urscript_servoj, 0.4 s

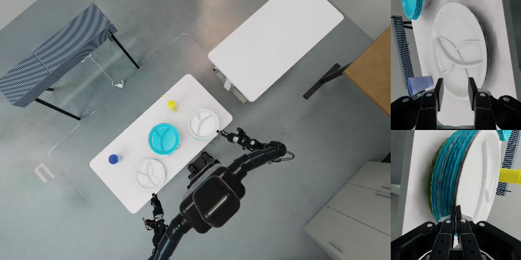R joints -37 -52 57 100 -45 -7 24, 216 -339 94, 78 26 -57, 54 19 82, 4. L joints 39 60 -49 -99 37 8 -35, 188 370 123, 78 -24 -58, -55 17 -82, 35. Camera 261 -131 1461, 7 -6 -100, -68 -74 0
servoj([-0.6529, -0.9094, 0.9873, 1.7467, -0.7791, -0.1184, 0.4221]) # right
rq_move(245) # right
servoj([0.6847, 1.0406, -0.8628, -1.7335, 0.6490, 0.1357, -0.6111]) # left
rq_move(153) # left

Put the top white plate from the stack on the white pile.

servoj([-0.7153, -0.9441, 1.0052, 1.7741, -0.7715, -0.1230, 0.4590]) # right
rq_move(255) # right
rq_move(151) # left
